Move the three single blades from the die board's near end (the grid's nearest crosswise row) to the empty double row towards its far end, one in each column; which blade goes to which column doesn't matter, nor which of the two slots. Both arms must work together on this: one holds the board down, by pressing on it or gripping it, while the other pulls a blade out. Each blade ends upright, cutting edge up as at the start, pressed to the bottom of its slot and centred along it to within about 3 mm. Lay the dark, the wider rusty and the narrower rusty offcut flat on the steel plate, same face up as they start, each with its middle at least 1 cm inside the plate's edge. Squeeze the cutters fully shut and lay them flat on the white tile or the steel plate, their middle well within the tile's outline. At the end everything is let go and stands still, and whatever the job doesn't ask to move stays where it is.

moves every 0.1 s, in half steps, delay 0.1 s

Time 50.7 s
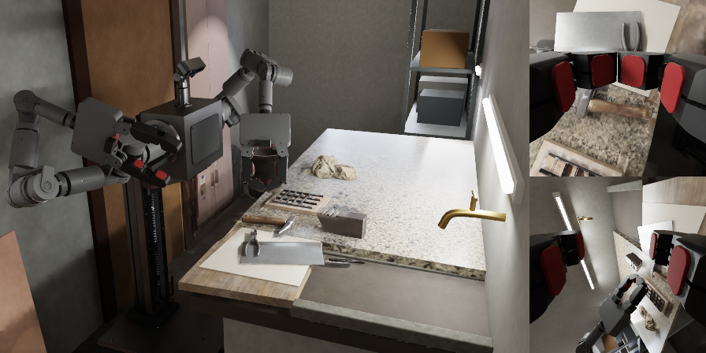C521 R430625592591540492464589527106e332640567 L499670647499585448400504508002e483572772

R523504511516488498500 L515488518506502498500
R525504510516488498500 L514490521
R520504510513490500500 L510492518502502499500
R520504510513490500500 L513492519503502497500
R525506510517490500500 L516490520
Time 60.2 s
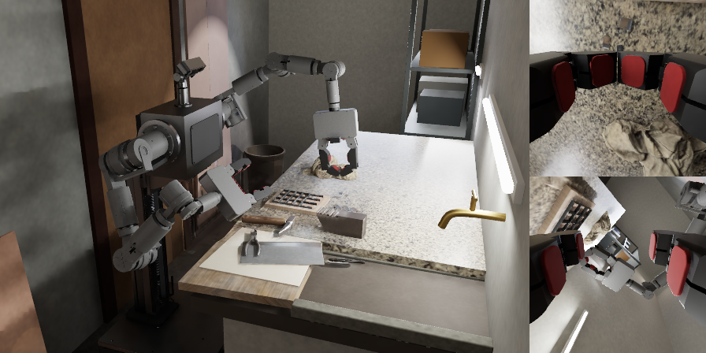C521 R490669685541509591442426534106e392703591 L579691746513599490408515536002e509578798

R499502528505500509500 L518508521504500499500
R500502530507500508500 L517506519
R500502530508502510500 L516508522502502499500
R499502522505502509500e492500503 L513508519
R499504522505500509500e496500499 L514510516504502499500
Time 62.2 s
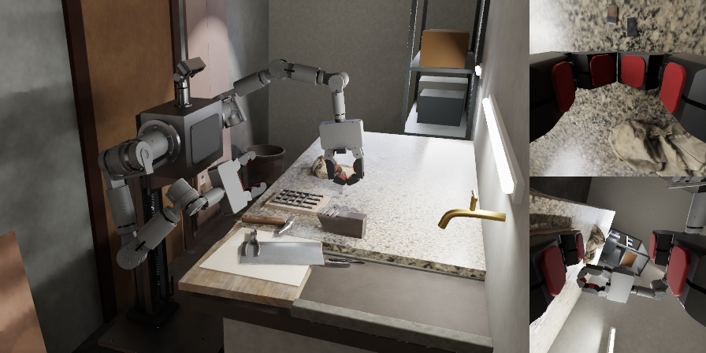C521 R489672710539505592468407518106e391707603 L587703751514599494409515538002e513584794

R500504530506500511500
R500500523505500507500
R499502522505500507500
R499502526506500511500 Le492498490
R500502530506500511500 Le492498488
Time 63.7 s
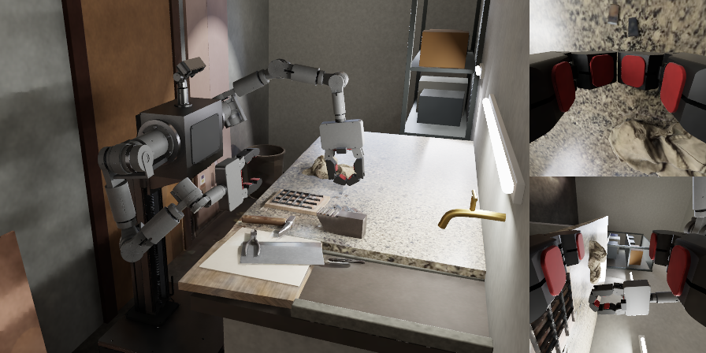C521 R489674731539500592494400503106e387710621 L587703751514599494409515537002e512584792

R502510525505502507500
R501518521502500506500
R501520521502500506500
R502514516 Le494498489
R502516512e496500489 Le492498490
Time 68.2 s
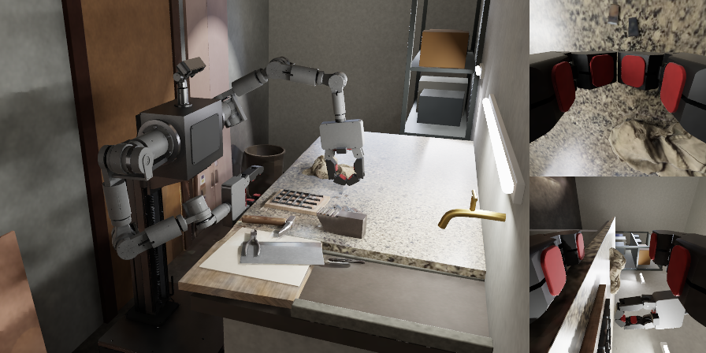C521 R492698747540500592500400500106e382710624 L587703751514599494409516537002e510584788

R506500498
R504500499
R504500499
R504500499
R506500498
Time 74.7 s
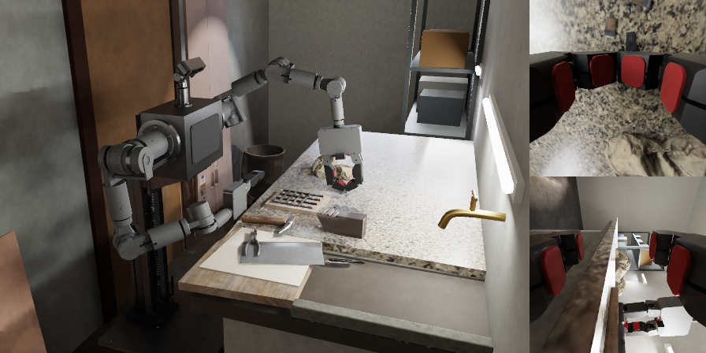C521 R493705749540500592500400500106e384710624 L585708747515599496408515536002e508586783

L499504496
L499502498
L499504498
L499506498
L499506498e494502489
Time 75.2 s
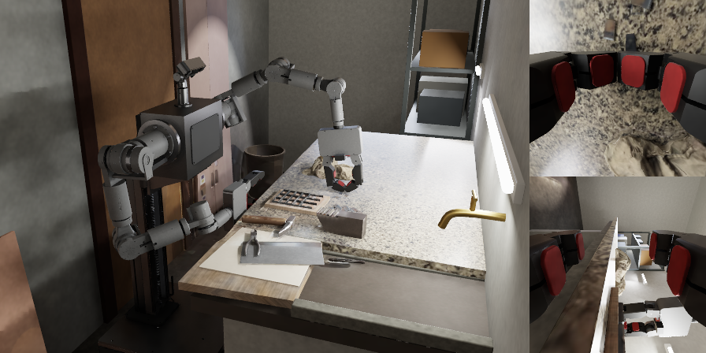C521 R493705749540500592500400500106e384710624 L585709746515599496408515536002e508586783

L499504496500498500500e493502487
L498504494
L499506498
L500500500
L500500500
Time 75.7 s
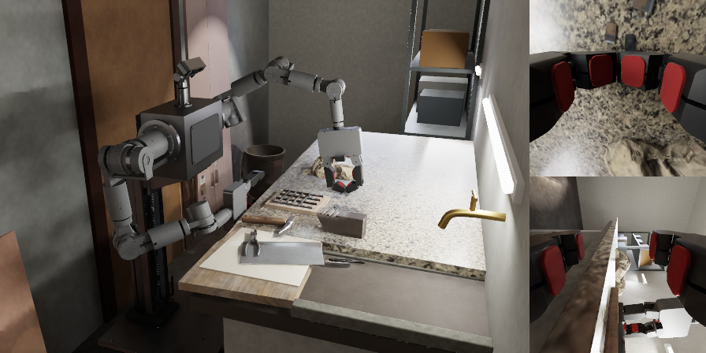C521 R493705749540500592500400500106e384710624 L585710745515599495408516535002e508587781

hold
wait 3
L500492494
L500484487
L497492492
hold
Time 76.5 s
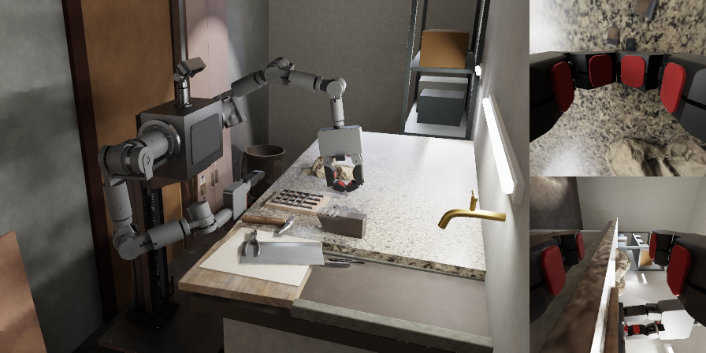C521 R493705749540500592500400500106e384710624 L585708744515599495408516535002e508587781

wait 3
L500502500
L500504500
L500506500
L500506500
L500504500
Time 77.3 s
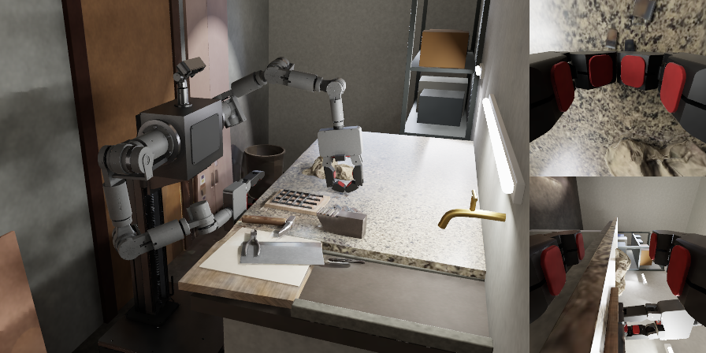C521 R493705749540500592500400500106e384710624 L585709744514599495408515535002e508587781

L500504500
L500506500
L502506499
L502504499
L500500500
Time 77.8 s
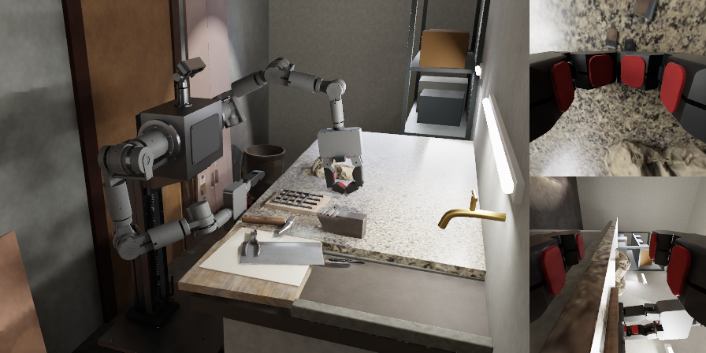C521 R493705749540500592500400500106e384710624 L585710744515599495408515535002e508587781

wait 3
L500502500
hold
L500504500
hold
L489500504500510500500
L478500510500520500500
L475500513500524500500
L475500513500524500500
L474498511500524500500
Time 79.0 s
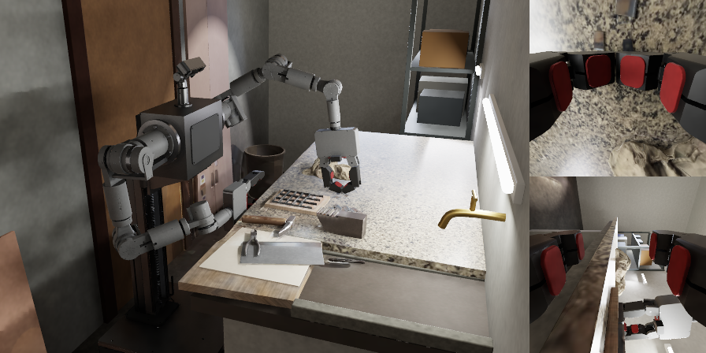C521 R493705749540500592500400500106e384710624 L581710745514599493413516547001e505583783

L474500511500522500500
L474500511500522500500
L477498512500524500500
L475500513500524500500
L474500511500522500500
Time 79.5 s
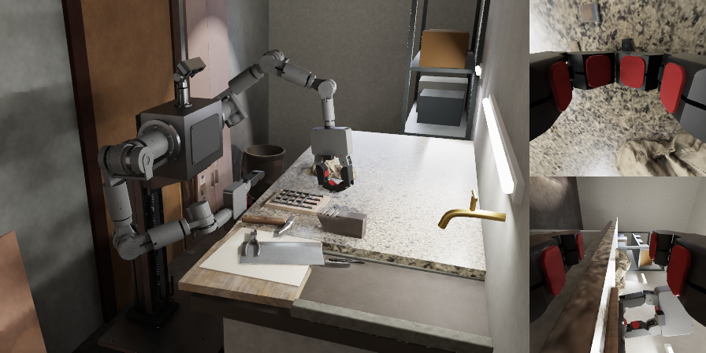C521 R493705749540500592500400500106e384710624 L574710749512599490427516566001e502576789

L474500511500522500500
L474500511500524500500
L479500507499518498500
L479502507500516500500e488488508
L475500509500518500500e489488510
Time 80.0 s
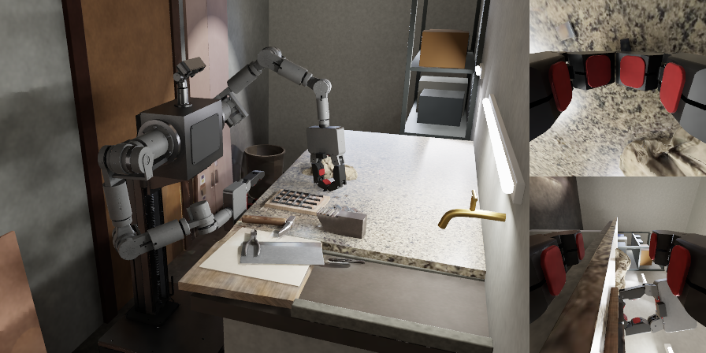C521 R493705749540500592500400500106e384710624 L568710751511599488439516578001e500572794

L473500507500520500500
L477500508500516500500
L477500508500516500500
L475500507500518500500
L473500507500518500500
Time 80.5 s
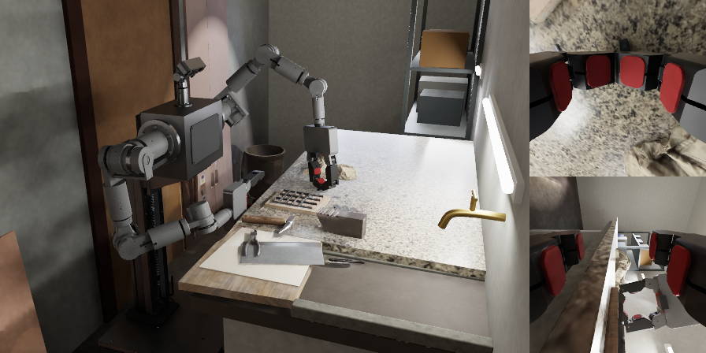C521 R493705749540500592500400500106e384710624 L562710752509599487452516586001e498569798

L473500507500518500500
L472500506500518500500
L472500506500518500500
L470500506500518500500
L470500506500518500500
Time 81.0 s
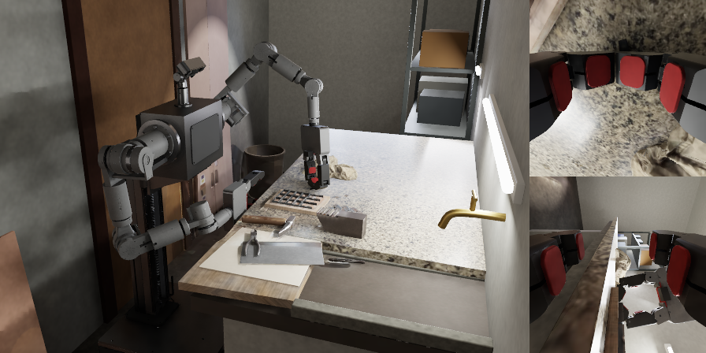C521 R493705749540500592500400500106e384710624 L555710754506599486467516593001e496567802

L479500505500514500500
L479500505500514500500
L474502505500516500500
L472502506500518500500
L472500506500518500500
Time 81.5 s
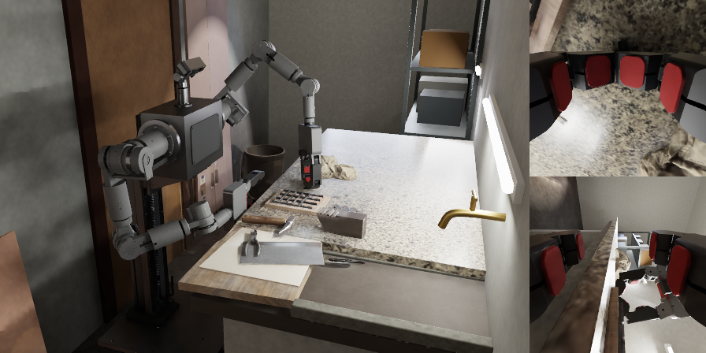C521 R493705749540500592500400500106e384710624 L548710755504599485481516597001e494565806

L477500506500514500500
L479500505500514500500
L474500505500516500500
L470502506500516500500
L472500506500516500500
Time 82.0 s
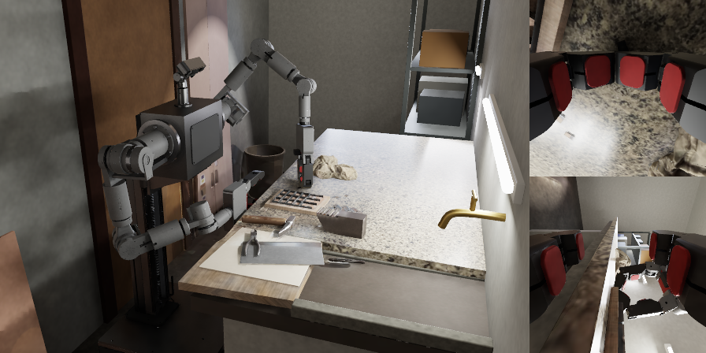C521 R493705749540500592500400500106e384710624 L541710756502599484495516599001e492564810

L479500505502514499500
L477500506502514499500
L472500506500516500500
L472502506500518500500
L472502506500518500500
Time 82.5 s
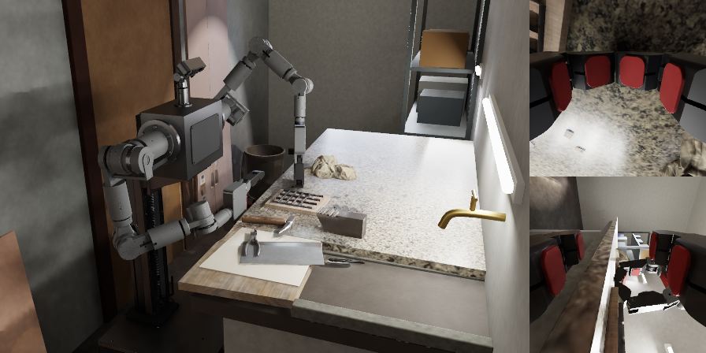C521 R493705749540500592500400500106e384710624 L535710758500599485509515598001e490562813

L479500505500514500500
L479500505500510500500
L477500506500508500500
L479500505500508500500
L480500505500506500500
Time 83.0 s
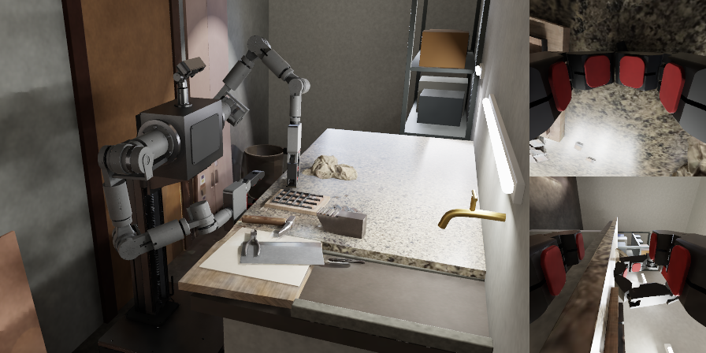C521 R493705749540500592500400500106e384710624 L528710759498599485520515597001e488561816

L482500504500506500500
L483500506
L485500505500504500500
L486500503500506500500
L488502502
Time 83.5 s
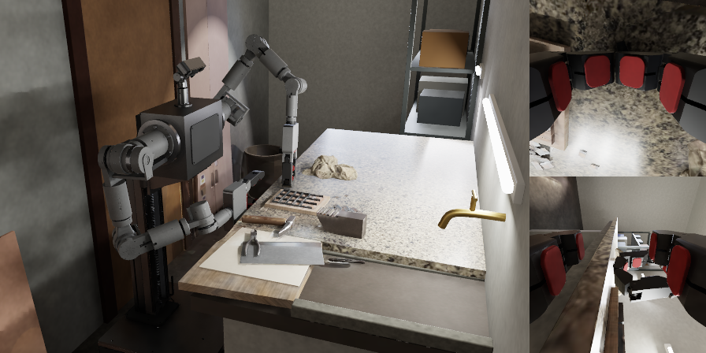C521 R493705749540500592500400500106e384710624 L524710760497599485524515596001e487561817

L491502503
L491500503500504500500
L491500503
L492500503
L492500501500502500500
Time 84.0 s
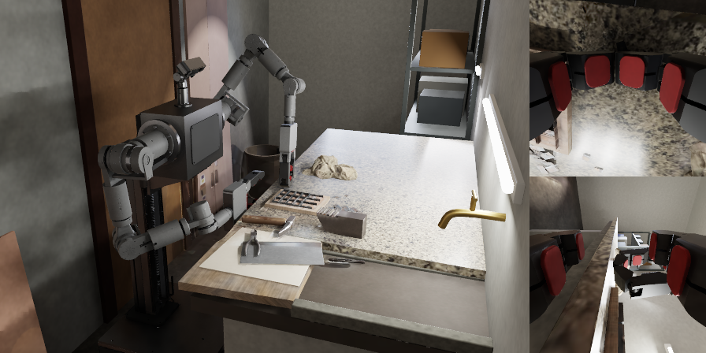C521 R493705749540500592500400500106e384710624 L522710761497599485526515595001e486560819

L494500502
L494500502500502500500
L494500502
L494502502500504500500
L494502502
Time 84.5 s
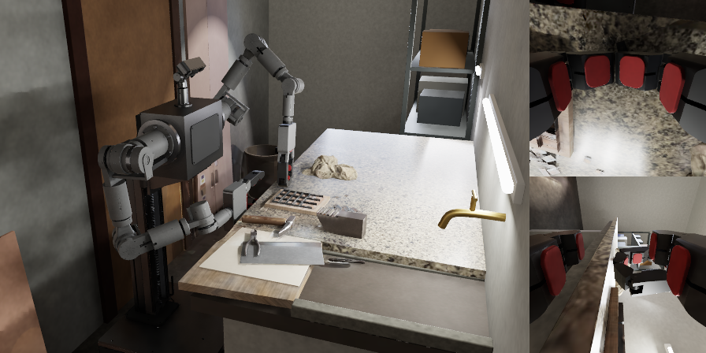C521 R493705749540500592500400500106e384710624 L520710761497599485528515595001e485560819

L496500501e495498493
L494500500e493498492
L494500500
L494502502
L494502502
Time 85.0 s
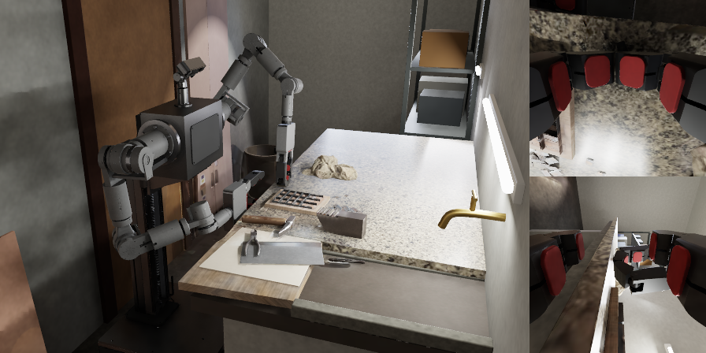C521 R493705749540500592500400500106e384710624 L519710761497599485529516594001e484559819

L494500502
L496500501
hold
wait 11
L494500502
L489500504
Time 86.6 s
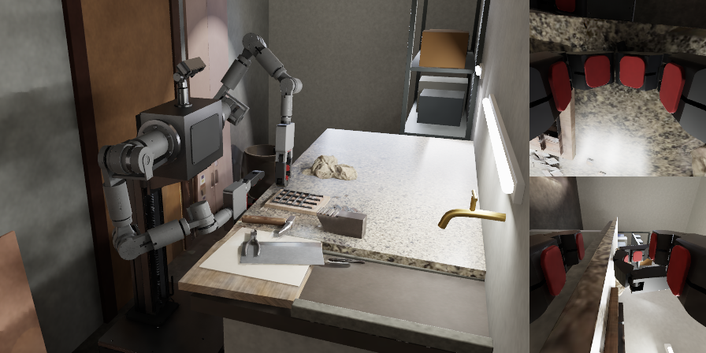C521 R493705749540500592500400500106e384710624 L518710761497599484529516594001e483559819

L489500504
L491500503
L491500505
L491500505
L492500503
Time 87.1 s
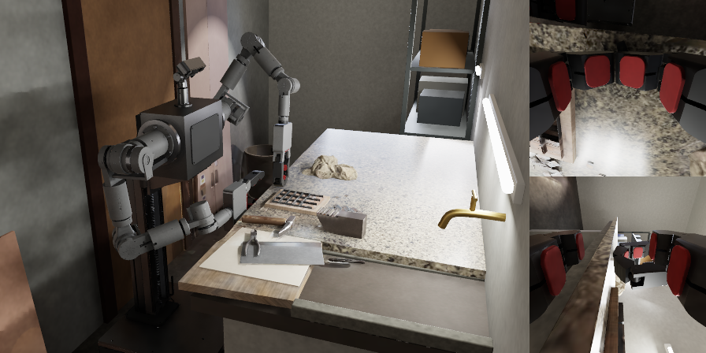C521 R493705749540500592500400500106e384710624 L515710763497599485529515594001e481559820

L494502502
L494502502
L494500502
L494498502
L494500502
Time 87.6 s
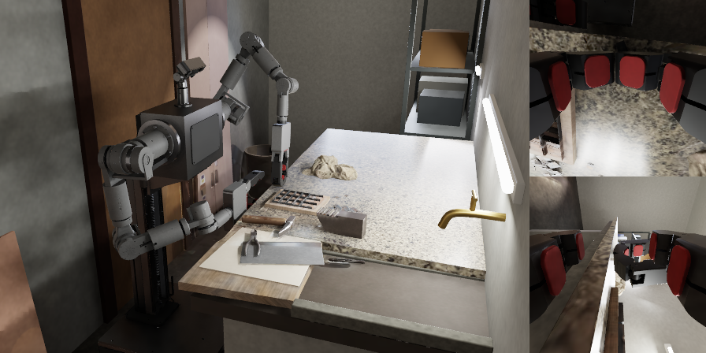C521 R493705749540500592500400500106e384710624 L514710763497599485529515594001e480558821

L494502502
L494502502
L495500504
L495500504
L494500502
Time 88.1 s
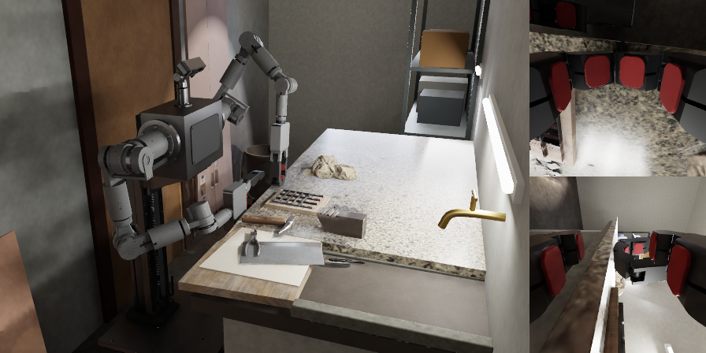C521 R493705749540500592500400500106e384710624 L513710764497599485529516594001e480558821

L494500502
L494500502
L496500501
L496502501
hold
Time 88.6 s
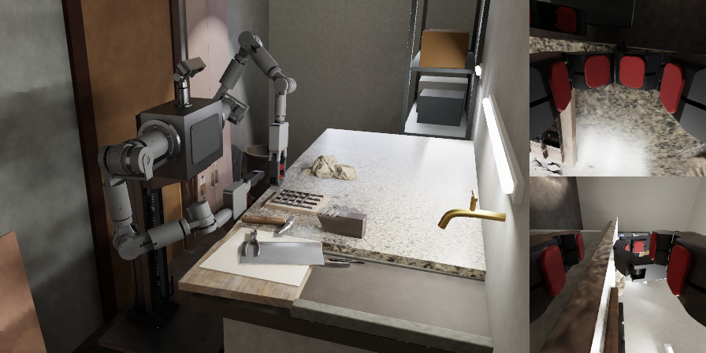C521 R493705749540500592500400500106e384710624 L512710764497599485529515594001e479558822

hold
L501500502
L499498503
L500500500
L500500500
hold
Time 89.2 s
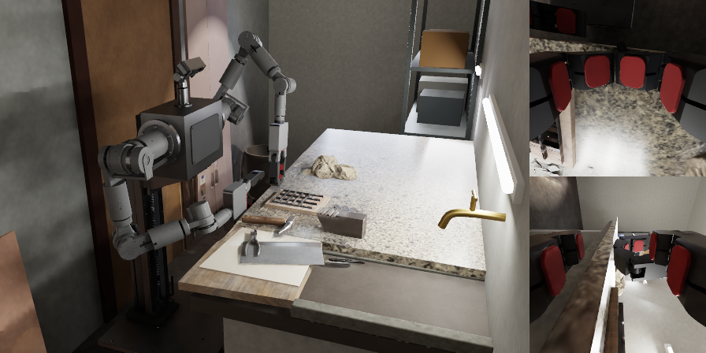C521 R493705749540500592500400500106e384710625 L511710764497599485529515594001e479558822

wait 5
R504502511
R508504523
R511506526
R511506526
R511504524
R511504526
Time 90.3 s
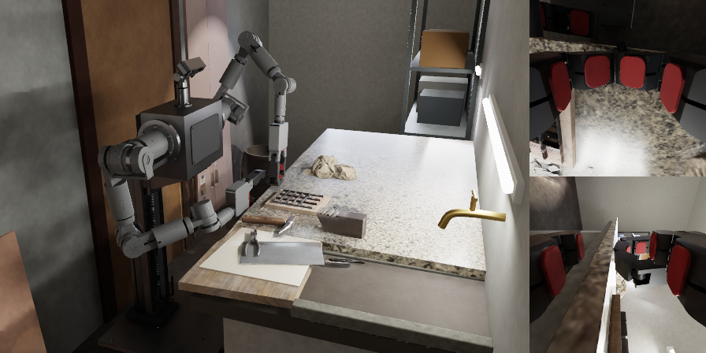C521 R495706755540500592500400499106e387710628 L511710764497599485529515594001e479558822

R511504526e525500500
R511504526e526498495
R512506523
R512506523
R511504526
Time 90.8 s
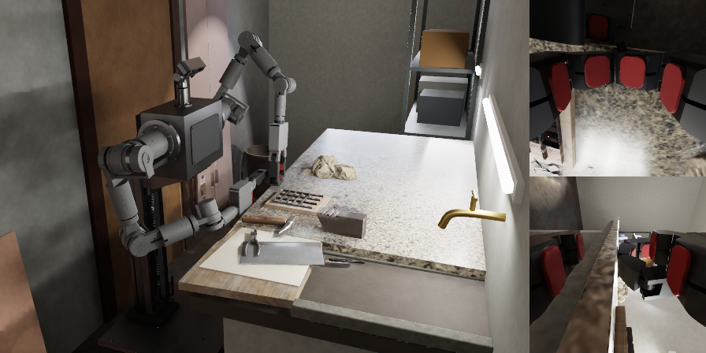C521 R498708761540500592500400500106e392710629 L511710764497599485529515594001e479558822

R510502528
R508502523e526498495
R509500518e527498486
R510502516
R507500514
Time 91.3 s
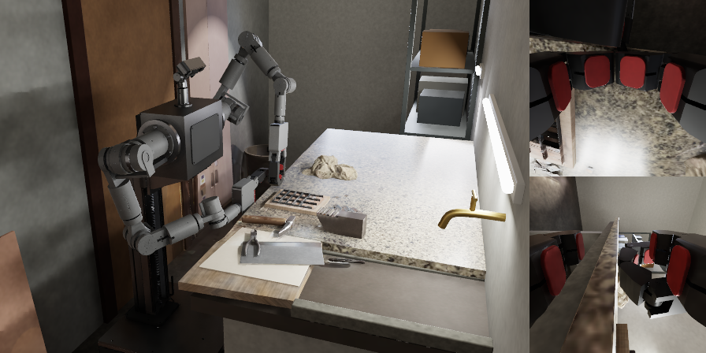C521 R500708767540500592500400500106e396709630 L511710764497599485529515594001e479558822

R505500509 Le507502508
R502500506e514498491 Le507502508
Re511498488
R500500500501500502460
R500500500501500502460 L500498500
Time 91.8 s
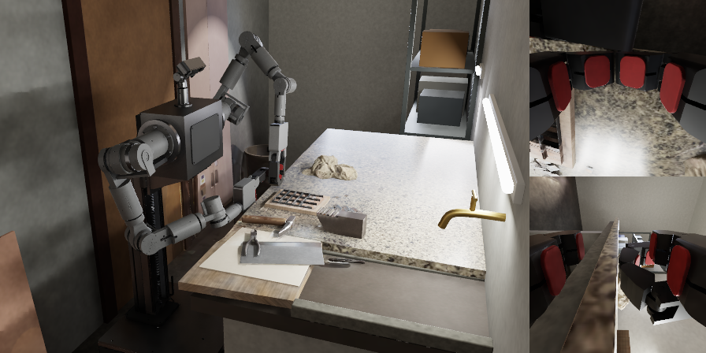C521 R501708769540500592500400500075e399709630 L511710764497599485529515594001e479558823

R500500500500500500460
R500500500500500500460e507500491
R500500500500500500496e511498488
R499500498500500500475
L499498498
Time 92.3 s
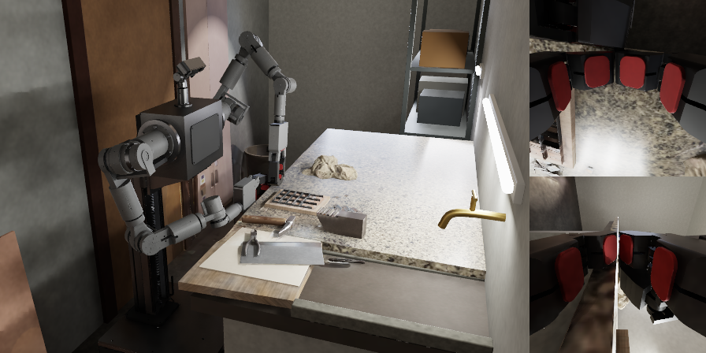C521 R501708769540500592500400500003e400709629 L511710764497599485529515594001e479558823

L500496500
L500494500
Re516498484 L500494500
R500498500e517498481 L506486498
L511476496
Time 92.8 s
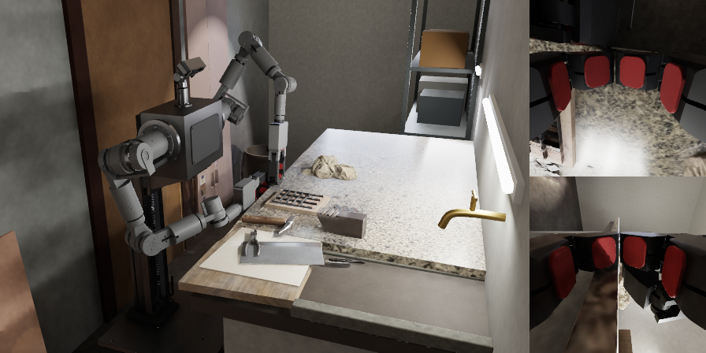C521 R501709769540500592500400500001e401708627 L511709765496599485529515594001e479558823

R502498499 L513474495
R498494501 L512476498
R497490499 L513476500
R497488499 L515474501
R497490499e514496480 L515476499
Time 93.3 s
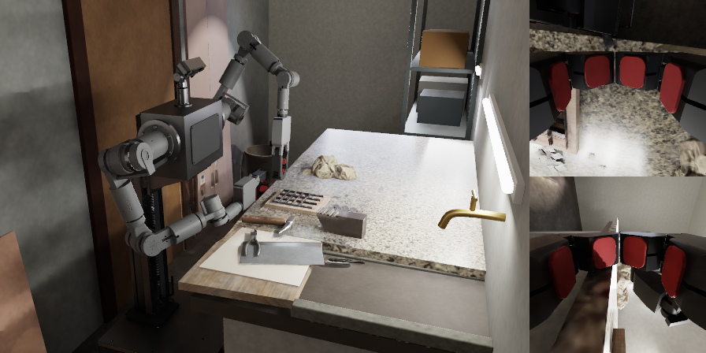C521 R501706769540500592501400499001e401708626 L515703764496599485529515595001e477557824

R497490499e514496480 L513478500
R496492499 L511480500
R497494499 L508486499
R495472493 L528464496
R492450488 L551438495
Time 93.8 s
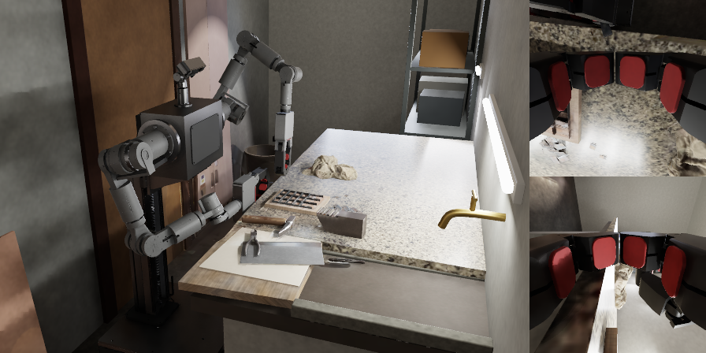C521 R500704768540500592501400500001e402708624 L518697764496599485529515595001e477557824

R495468493 L531460498
R496492499 L504490501
R496498501
R496498501
R497498503
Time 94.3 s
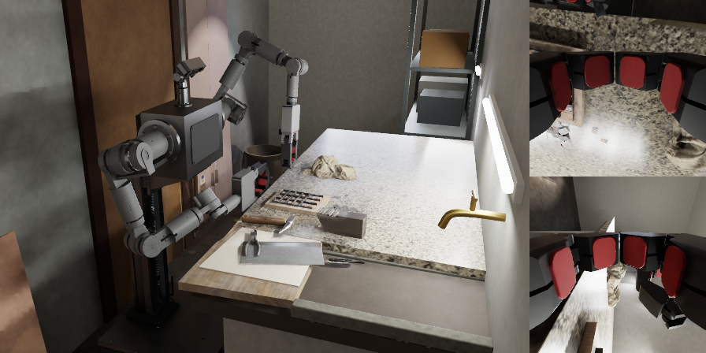C521 R500698767540500592500400499001e401708624 L524690764497599485529516595001e478558823

R497498503
hold
hold
hold
hold
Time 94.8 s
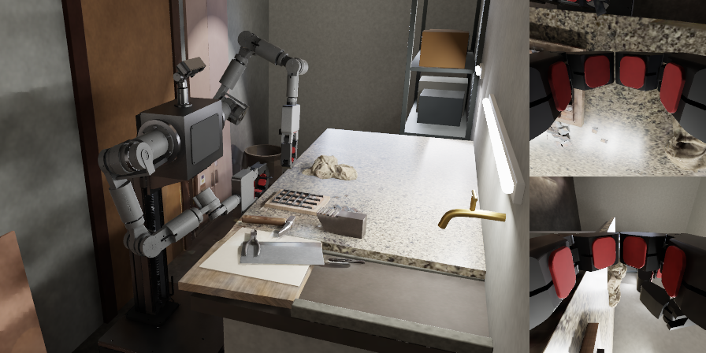C521 R500698767540500592500400500001e401708623 L524690764497599485529516595001e478558823

R497490492 L504496501500498500500
R497482484500498500499 L510494499500494500500
R494480483500496500499e510498480 L512494498500492500500
R496478482 L512492498500494500500
R496478482501498502499 L512492498500494500500
R496478482 L512494498500492500500
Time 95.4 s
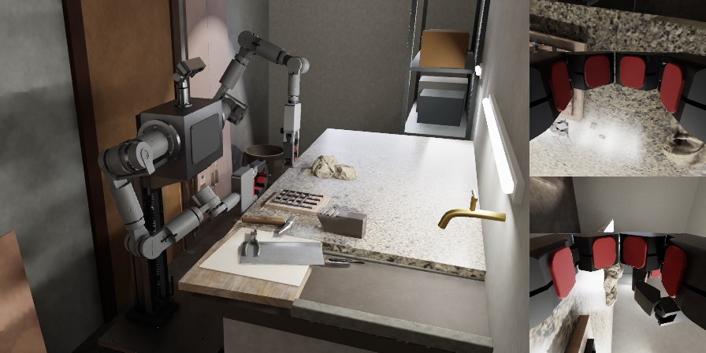C521 R498693763538500592501400499001e402708620 L526689763497599484525516596001e478558822

R496478482501498502499 L512494498500492500500
R496480482 L512492498500494500500
R496480482500496500499 L508494499500494500500
R498480482 L506498500
R498478482501498502499 L506498500500496500500
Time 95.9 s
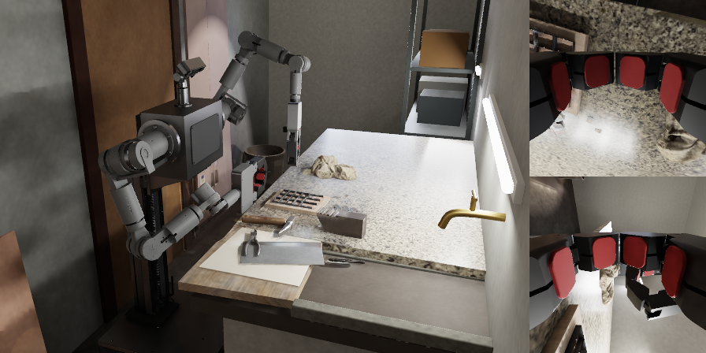C521 R498688758536500593502400499001e403707617 L529687762498599484519516597001e479558821

R496478482 L506496500
R498480482501498502499 L506496498500496500500
R498480482 L508498497
R498478482501498502499 L506498500500496500500
R496480482 L506498500
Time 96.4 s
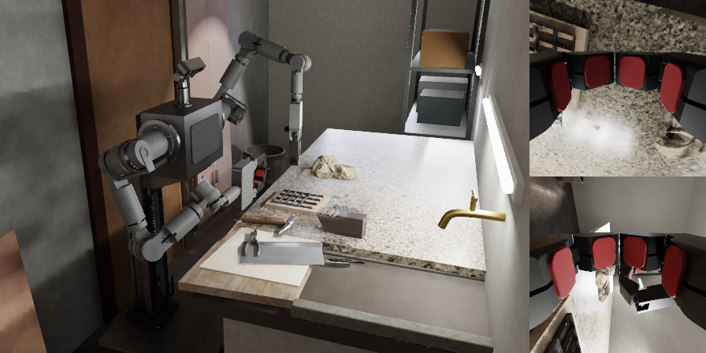C521 R497682753535500594504400498001e405706613 L531686762499599484516516597001e479558820

R500482481501498502499 L506498498498496501500
R503482478501498504499 L508496499498494501500
R507482476499500504499e506498498 L508496499
R505484479499500504499e505500502 L508498499500496500500
R505482479501500504499 L508500499500494500500
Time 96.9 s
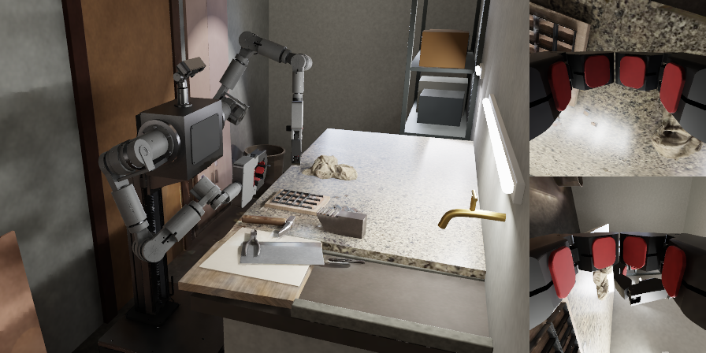C521 R497677748534500594507400498001e407705610 L533686762499599484513516598001e480558820

R505482479502500506499 L508498499
R503482480500498506499 L508498497500496500500
R503488484 L506498498
R505490483501500504499 L514500497500492500500
R508488480502502506499e504498499 L524500496500486500500
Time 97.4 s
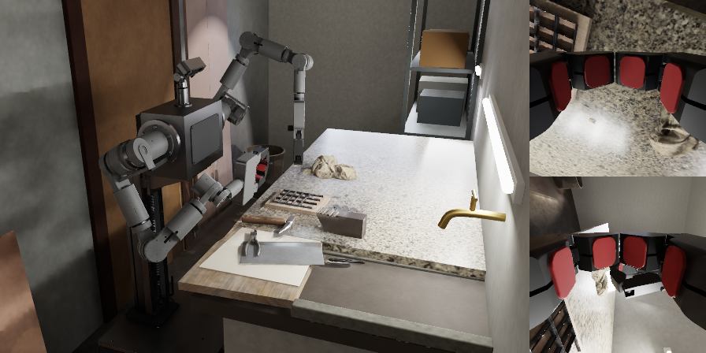C521 R499673743534501594511401497001e410704608 L535685761500599483509517598001e480558819

R509486478500502506499 L528500494500484500500
R513486476500500506499 L528500494500484500500
R512488479500500506499 L525500493500484500500
R509486478500502506499 L527502493499484498500
R509486478500502506499 L528504494499484498500
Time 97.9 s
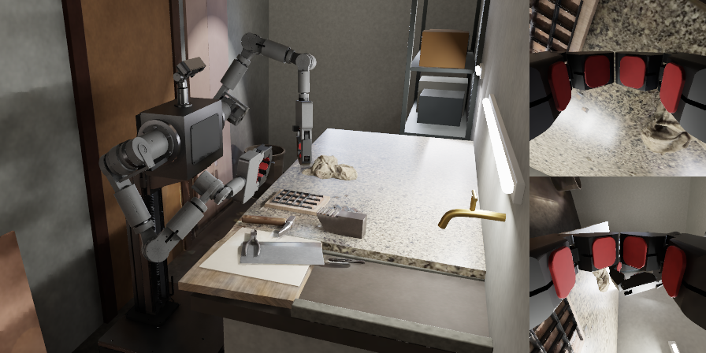C521 R501670737534502594517402496001e412703605 L541685760502599483495517598001e483559815

R511488477501500508499 L528504494500484500500
R513488476503500508499 L527504493500486500500
R511486477502500506499e508496499 L527506493498486501500
R509488478500502506499e508496499 L528506494498484501500
R509490478500502506499 L528504494500484500500
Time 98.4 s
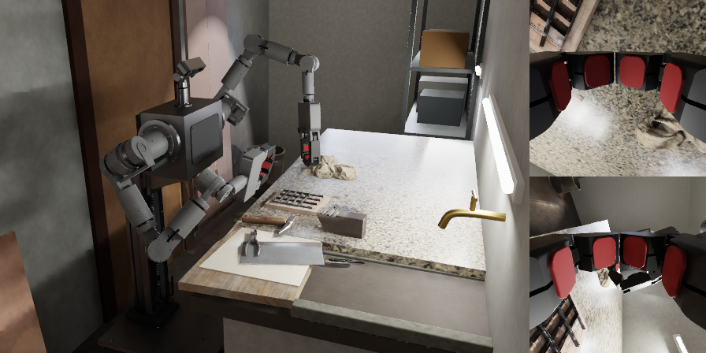C521 R505666731535503593524403494001e415701602 L549686758505598483480518596001e486560812

R510490475500500506499 L528504494500484500500
R510488475501500508499 L527506493500486500500
R509488478503502508499 L527504493500486500500
R510492475502502506499 L527504493500484500500
R510496473500502506499 L528506494500484500500
